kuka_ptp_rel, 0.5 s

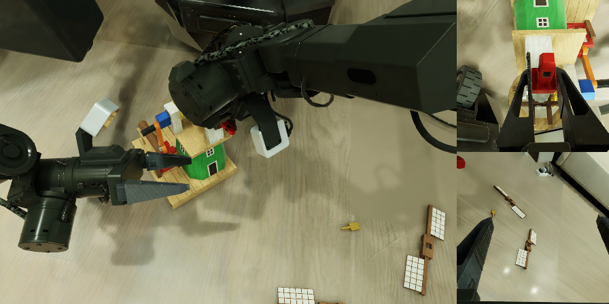R joints 35 109 -95 13 57 -132, 302 38 249, -28 96 2, 78 21 59, 94. L joints -61 94 -46 -12 39 -81, 169 64 220, -19 -24 -95, 77 -64 1, 20. Camera 516 163 642, -56 -14 -82, -25 97 0

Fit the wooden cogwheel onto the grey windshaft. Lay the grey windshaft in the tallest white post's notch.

R: GRIP(94.7)
L: PTP_REL {A1 1.23, A2 0.53, A3 -0.04, A4 -1.06, A5 -0.99, A6 0.92}
L: GRIP(0.0)
